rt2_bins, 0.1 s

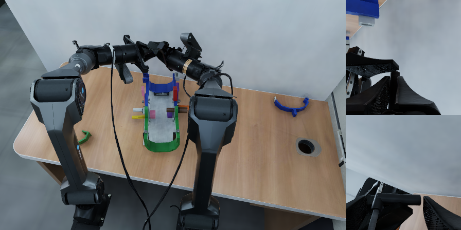R 477 65 209, 51 85 -12, 35 -33 -88, 70. L 481 75 199, 62 -73 -30, 77 63 6, 11. Camera -178 -117 807, 56 11 -82, 20 -98 1

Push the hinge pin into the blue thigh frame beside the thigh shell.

0 128 128 128 128 128 128 58 128 128 128 128 128 128 255
